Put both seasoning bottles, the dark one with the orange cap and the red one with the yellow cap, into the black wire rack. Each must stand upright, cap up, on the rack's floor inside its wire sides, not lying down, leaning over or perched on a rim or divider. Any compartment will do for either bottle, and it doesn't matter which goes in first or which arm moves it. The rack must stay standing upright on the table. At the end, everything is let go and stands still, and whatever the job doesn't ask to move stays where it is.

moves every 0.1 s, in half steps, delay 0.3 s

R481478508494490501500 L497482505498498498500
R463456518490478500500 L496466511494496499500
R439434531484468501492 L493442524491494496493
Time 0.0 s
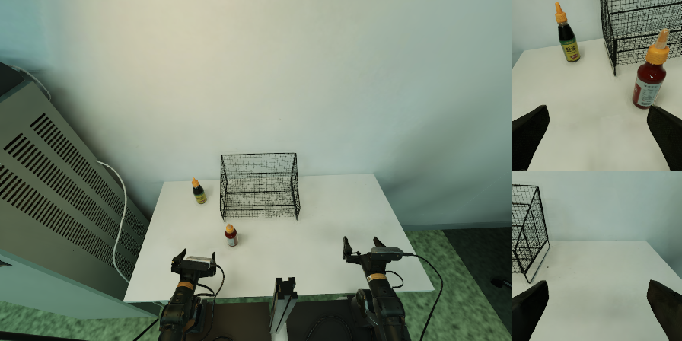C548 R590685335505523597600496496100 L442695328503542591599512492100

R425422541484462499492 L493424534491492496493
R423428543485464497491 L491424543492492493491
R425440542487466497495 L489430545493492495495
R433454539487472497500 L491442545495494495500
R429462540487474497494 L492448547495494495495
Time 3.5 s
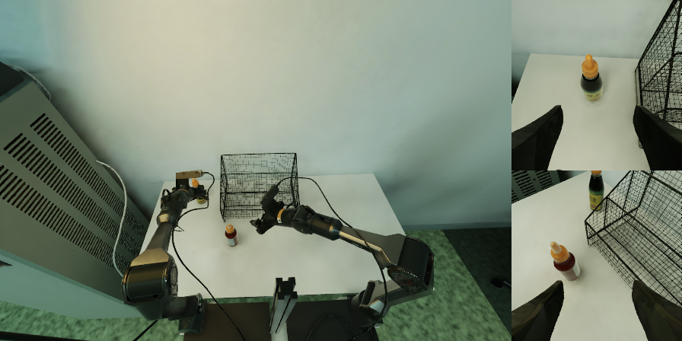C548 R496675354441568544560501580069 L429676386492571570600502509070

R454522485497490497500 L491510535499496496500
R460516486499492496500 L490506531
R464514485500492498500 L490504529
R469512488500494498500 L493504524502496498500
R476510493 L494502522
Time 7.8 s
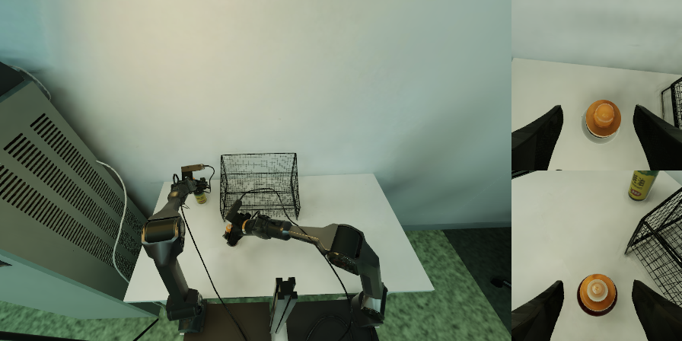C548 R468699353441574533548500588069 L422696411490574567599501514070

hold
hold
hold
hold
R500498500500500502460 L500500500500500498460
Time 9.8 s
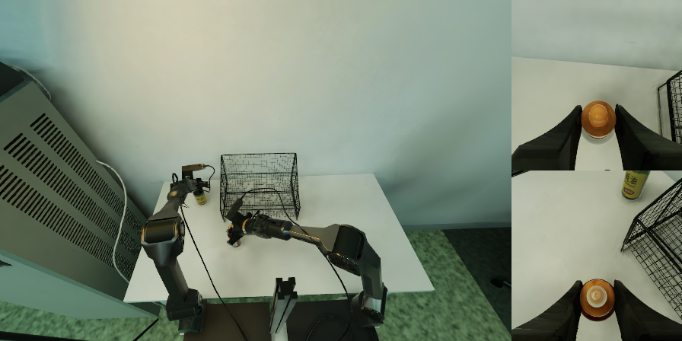C548 R470697353445576534552499585031 L423695410493576564599501511030

R592390548504526509490 L552364444512518499490
R600402548504526507490 L555370439510518500490
R602406546503526505490 L560374436510518500490
R602406546503526505490 L571380438508520500490
R600406546504526507490 L577382439510520500490
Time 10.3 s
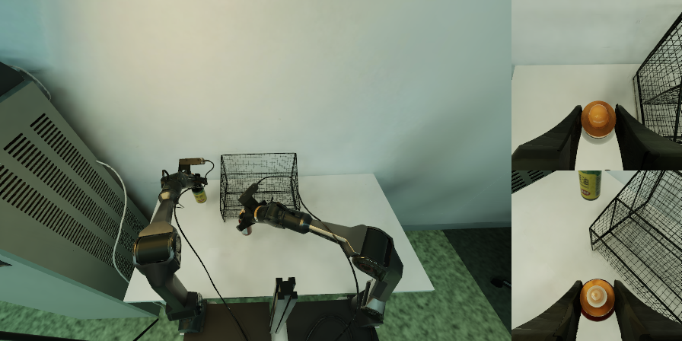C548 R487676360451575545567499574031 L430673399500576565600501499030

R589416544504524507490 L580402452508520500490
R577424545504520509490 L580422465508516498490
R566432543506516509490 L578436473508514498490
R563440546506516509490 L580452483508512498490
R559446549506514507490 L580460489510512500490
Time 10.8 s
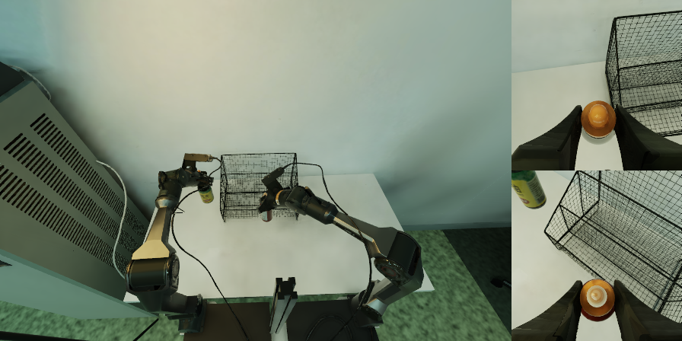C548 R506665368461576552579499561031 L443658389508576564599501486030

R553450548506514507490 L573464495510510498490
R538454537508510509490 L555464499512508498490
R529458533508508509490 L546464503512506498490
R522462528508506509490 L538466506512504498490
R520462528508504509490 L537468509512504498490
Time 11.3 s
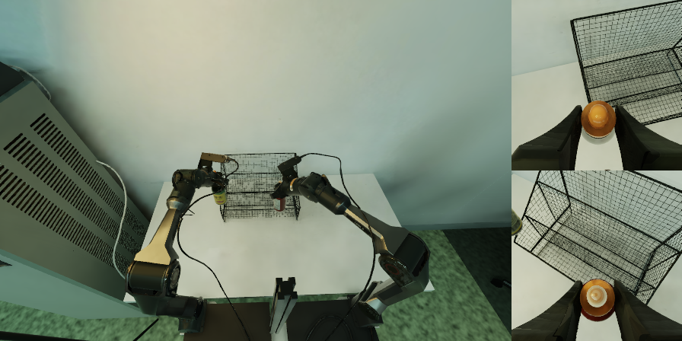C548 R519660377467576556586499552031 L459656385514577562597501477030

R516464525508504507490 L531470512512502498490
R511466522508504507490 L527470511512502498490
R508470521506502507490 L523470511512502498490
R508474519506502507490 L521470512512502498490
R508476521506502507490 L521470512511502496490
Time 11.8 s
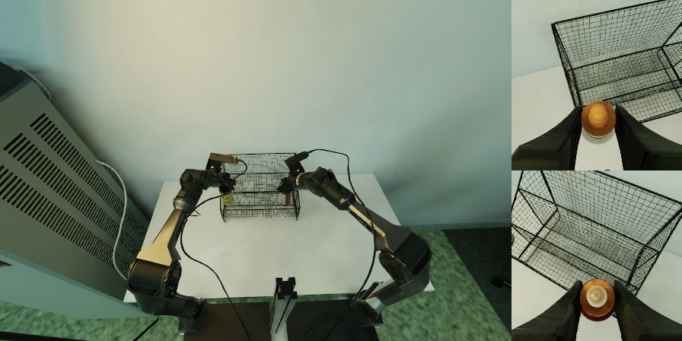C548 R525659381470575558588499547031 L466656385516577562596501474030

R507476521508502507490 L523470511511502496490
R501476516508502507490 L519468510511502496490
R497474513508500507490 L512466510511500496490
R494474511508500507490 L506466511512500498490
R494474511508500507490 L504466509510500498490
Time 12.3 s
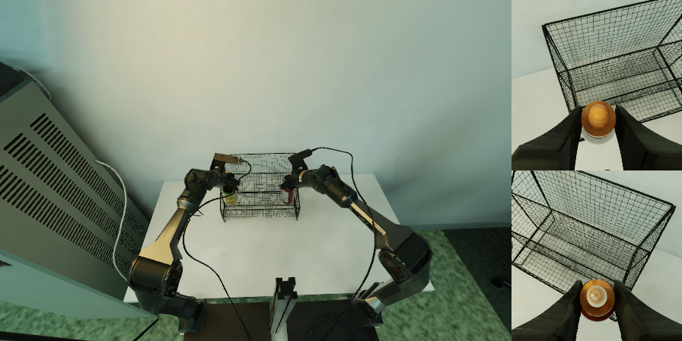C548 R528658384471575559589499545031 L469657385517577562596501472030

R494474511508500507490 L506468509510500498490
R492474512508500507490 L506468509509500496490
R494476509505500505490 L505476505507500496490
R493484508505498505490 L503484503506500499490
R497492503 L500490502
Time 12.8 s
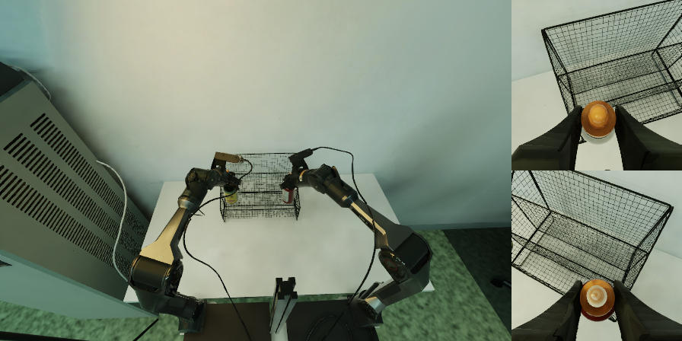C548 R528658384471575560589499545031 L470655386517576563596502472030

L500492500
L500494500
R502502498 L500496500
R502502498 L500496500
hold
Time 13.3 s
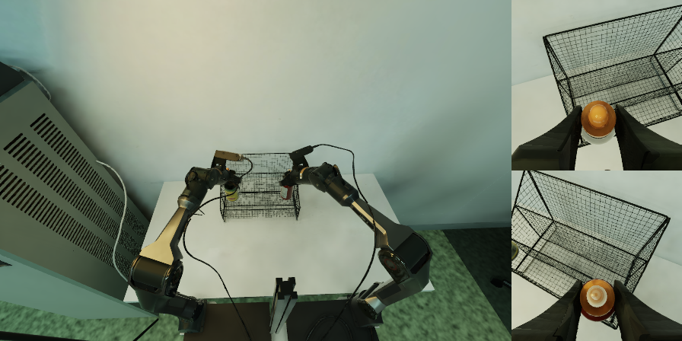C548 R527655386468572562589501545031 L470653386518574565596502472030

hold
hold
hold
hold
hold
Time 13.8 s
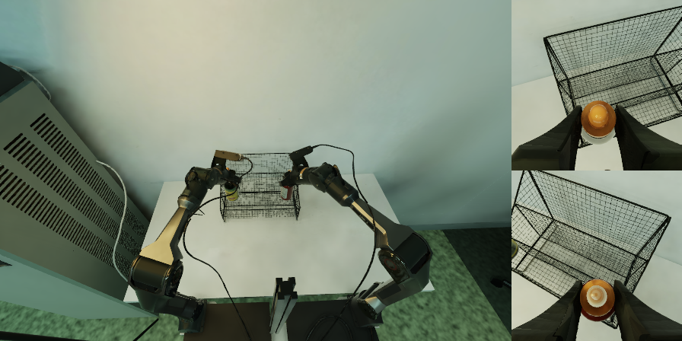C548 R527655385468573561589500545031 L470653386517574565596502472030

R500512502 L500514498
R499526504 L500528498
R497548505 L500550498
R497560507 L500572498
R497572507 L500586500
R500574508 L500590500
R500578508 L502588500
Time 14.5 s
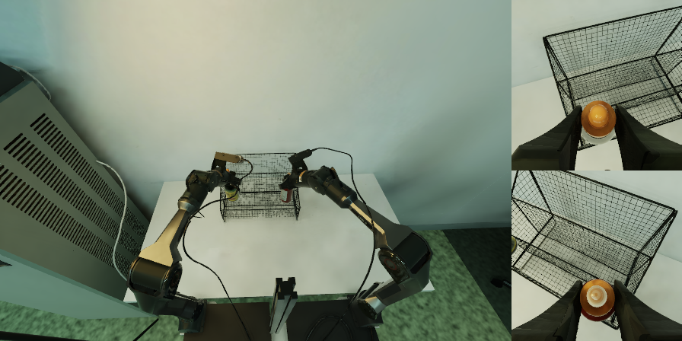C548 R527661385468573560589500546031 L470656386518573566596502472030

R498576509 L502584502
R498556509 L504564501
R498548509 L504560501
R497540507 L502558500
R499538506 L502558500
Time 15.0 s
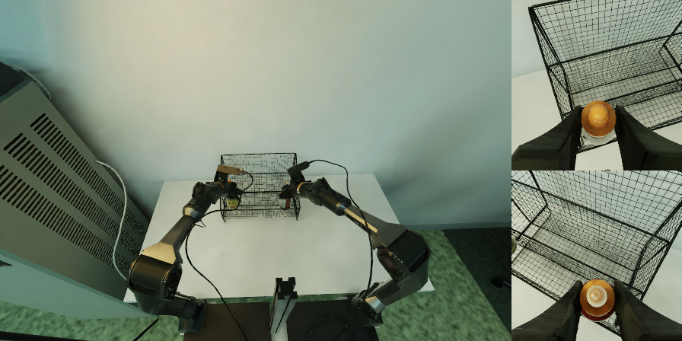C548 R527676385468573561589501546031 L470671386517573567596503473030

R499536506 L502554498
R499532504 L502550498
R499528504 L502544498
R499524504 L502540498
R499524504 L502538498
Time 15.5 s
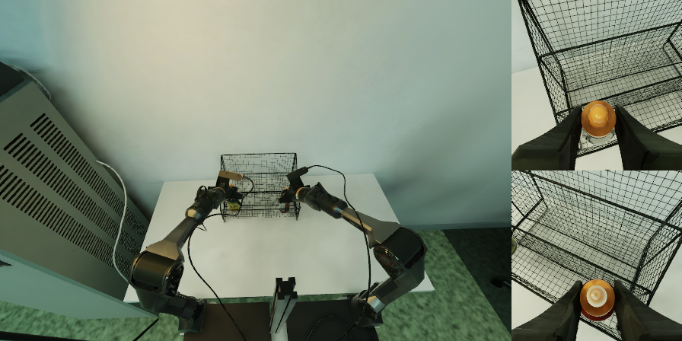C548 R527682386468572561589501546031 L470678387517572567596502472030

R501524504 L500538498
R500526502 L500540498
R500522502 L499536496
R500516502 L499530496
R498510502 L499524496
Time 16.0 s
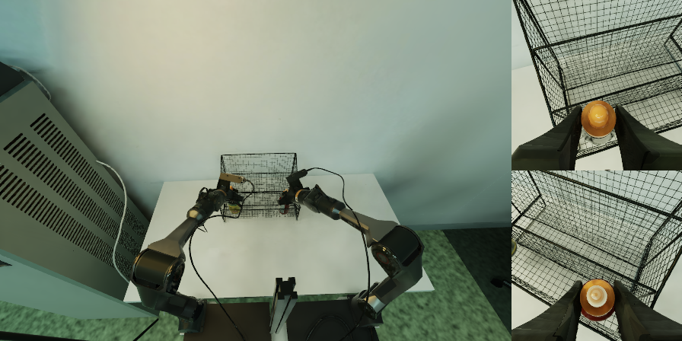C548 R527686386468572562589501545031 L470681387518572567596502472030

R498508502 L499524496
R498508502 L499524496
R498508502 L499524496
R498506502 L499520496
R498504502 L500514498
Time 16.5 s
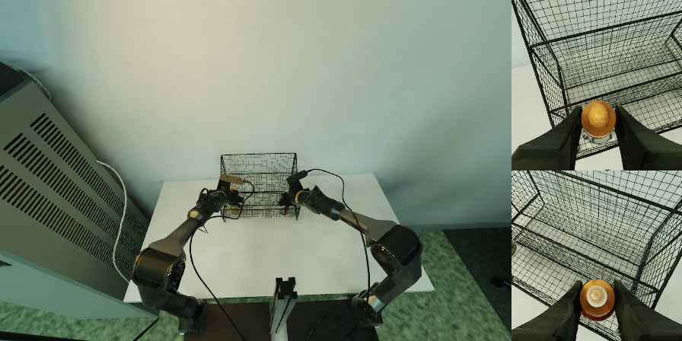C548 R527687386468572562589501545031 L470683387518572567596502472030

L500506498
hold
hold
hold
hold
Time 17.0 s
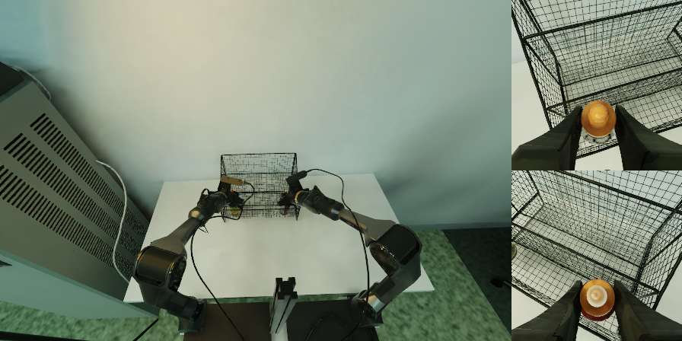C548 R527688387468572562589500545031 L470685386518574565596502472030

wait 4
R502502498498500498532 L500500500500500498532
R502502498500500498532 L500500500500500498532
R502502498498502498523 L500500500500500500523
R502504498498502498505 L497504497498500500505
R503504497 L497506497
R503504497 L497504497
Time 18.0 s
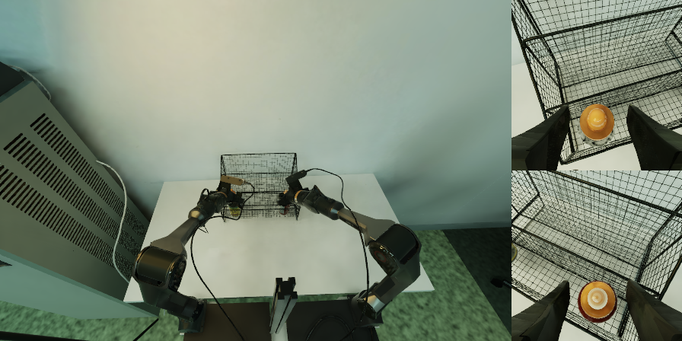C548 R527687387468572562589500545059 L471685387518573566596501472059

R502504498 L499504496
R507488486 L495492485
R513476475 L492478471
R520456461500500500508 L487462456498500500508
R522440450500498502508 L482454446496500501508
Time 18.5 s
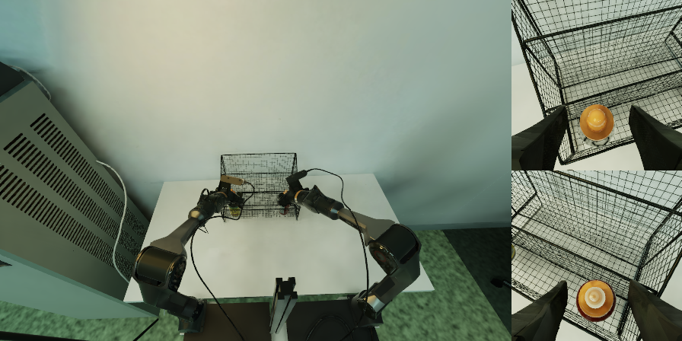C548 R527688387469572562590500544061 L471684386519572566596501472061

R523428444500498502523 L481446441496500501523
R522422442498498500520 L479438439495500503519
R520428449498498500522 L481442449495498503522
R516434458498498500513 L483444461497498503513
R507454474500498502507 L489466478498498500507
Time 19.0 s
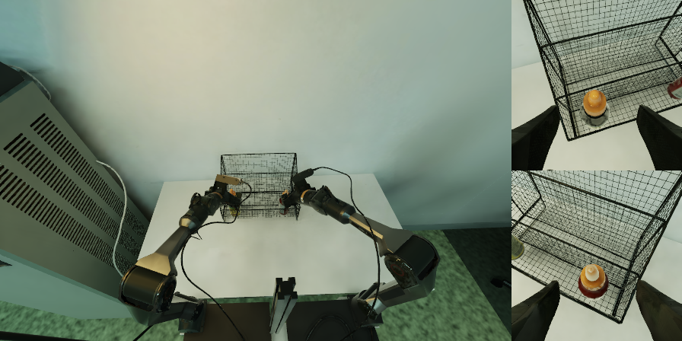C548 R531677380470572562590500544082 L469673378520572567596501471082

R501474484 L494486489
R496486491 L495498497
R495490495 L496502499
R497490495
R497490495
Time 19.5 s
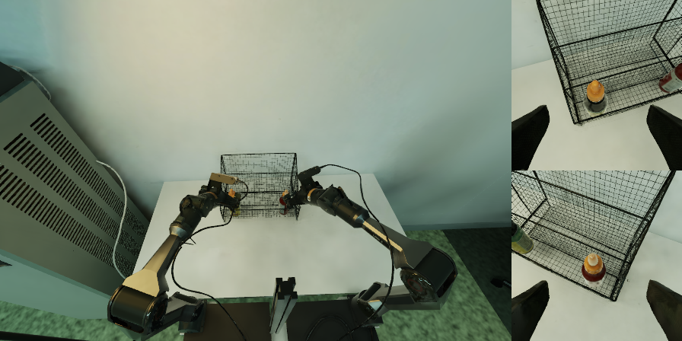C548 R534669374470573561590500544099 L467665372519572567596501471099

R497490497
R497494497
hold
hold
hold
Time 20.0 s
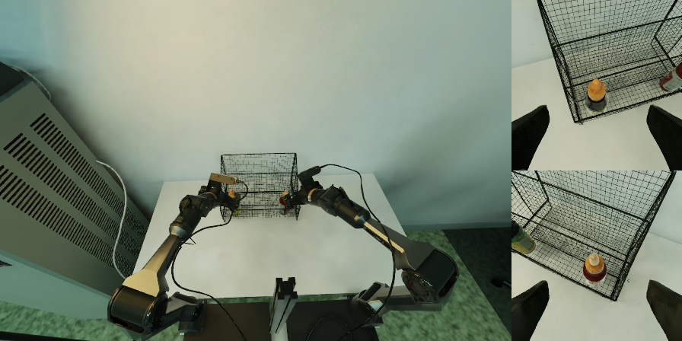C548 R534668374470573562590500544099 L467665372519573566596501471099

hold
hold
hold
hold
hold
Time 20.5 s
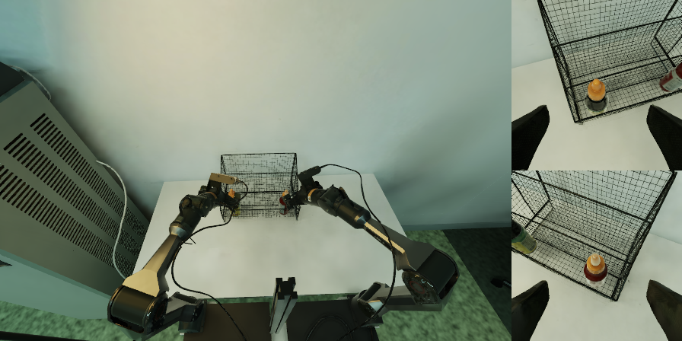C548 R534668373469572562589500545099 L467665372519573566596501471099

hold
hold
hold
hold
hold
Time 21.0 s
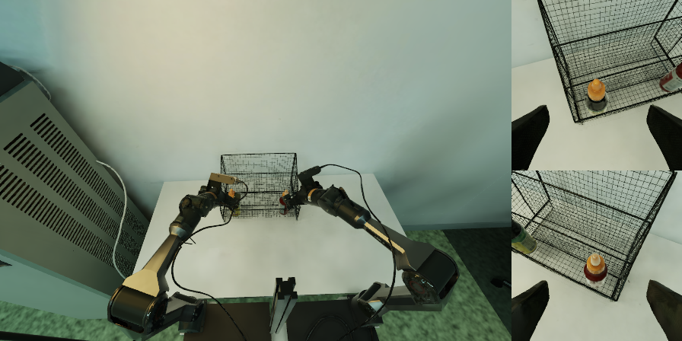C548 R534668373469572562589500545099 L467665372519573566596501471099

hold
hold
hold
hold
hold
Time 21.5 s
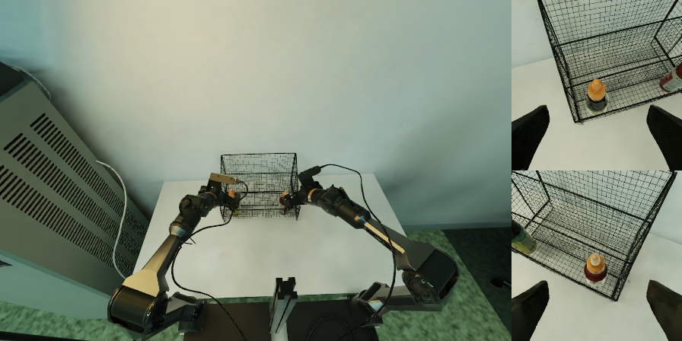C548 R534668373469572562589500545099 L467665372519573566596501471099

done
